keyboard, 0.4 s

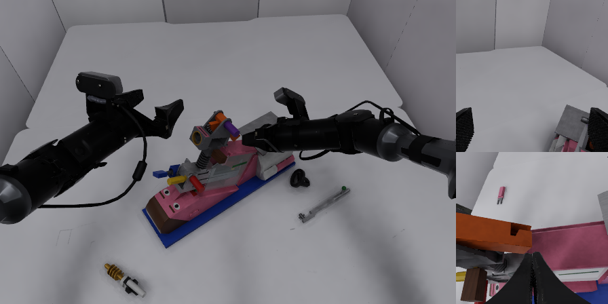R 44 504 450, -80 48 35, 59 67 44, 0. L -130 388 440, 49 20 85, 87 -15 -47, 89. Camera 688, 0 77 64, 100 0 0

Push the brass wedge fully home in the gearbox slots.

L> d19 f32 s21 e9 j5
